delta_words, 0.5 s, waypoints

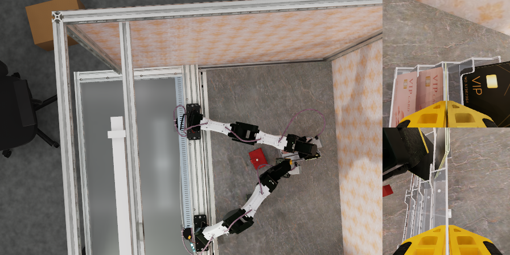R 558 1900 -192, 70 66 27, 20 18 -96, 2. L 667 1910 -120, 67 73 -13, 19 -35 -92, 0. Camera 2000, 2 100 0, 100 -2 0

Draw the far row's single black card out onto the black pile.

R close 2 L left 3 up 84 away 1 tipnear 2 tipright 7 close 1
